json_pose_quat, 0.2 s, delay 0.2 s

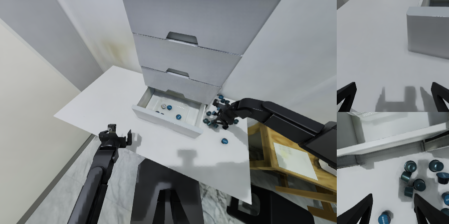R 467 -277 165, 16 26 -95, 84 -55 -1, 54. L 393 275 141, 84 9 -54, 1 -99 -15, 99. Base. Camera 214 24 655, 51 -3 -86, 0 -100 3
{"right": {"position": [0.467, -0.277, 0.165], "rotation": [0.077, -0.869, -0.470, -0.136], "gripper": 0.054}, "left": {"position": [0.393, 0.275, 0.141], "rotation": [0.069, -0.876, 0.031, -0.476], "gripper": 0.099}, "base": [0.000, 0.000, 0.000]}

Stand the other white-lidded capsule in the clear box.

{"right": {"position": [0.466, -0.353, 0.093], "rotation": [0.020, -0.906, -0.420, -0.045], "gripper": 0.055}}
